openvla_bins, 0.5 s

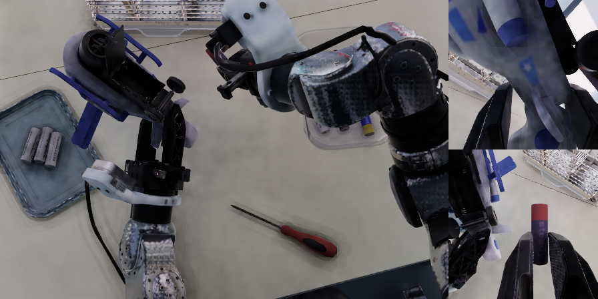R 6 -92 591, -54 -25 80, 74 -60 31, 13. L -73 -44 637, 11 -99 -1, 67 8 -74, 40. Camera 700, 0 -33 -94

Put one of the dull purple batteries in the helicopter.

92 139 115 137 102 93 0 128 128 128 128 128 128 0
